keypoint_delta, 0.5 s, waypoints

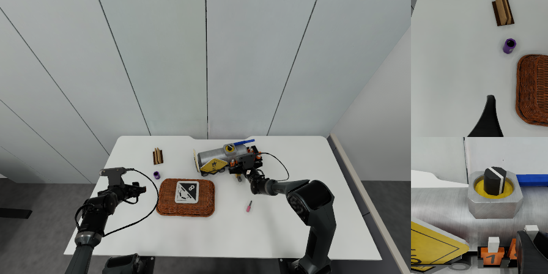R 158 812 513, -23 44 87, 97 1 25, 9. L -316 700 320, -6 79 60, 99 0 11, 60. Camera 955, -1 77 63, 100 2 0

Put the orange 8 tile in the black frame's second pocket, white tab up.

R500515500509499503491499498 L500500500505499501496500500
